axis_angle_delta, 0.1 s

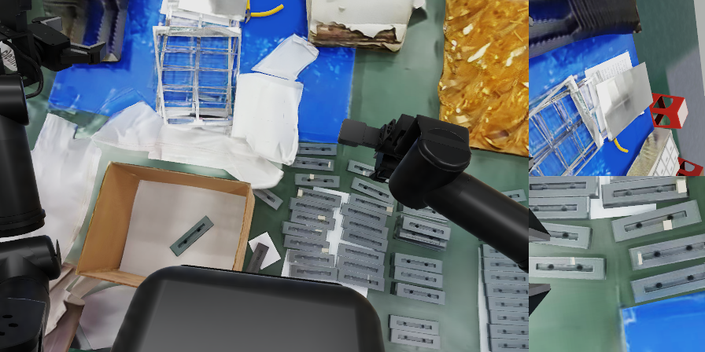R 401 -240 86, 0 1 -100, 99 -15 0, 41. L 565 422 231, 74 -32 -59, -39 -92 0, 107. Camera 166 -3 876, 22 3 -98, 13 -99 0

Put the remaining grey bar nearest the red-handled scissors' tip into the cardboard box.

right position: 0.4 -0.9 -1.3; rotation: -0.10 -0.08 -0.99 1.1; gripper: 4.2
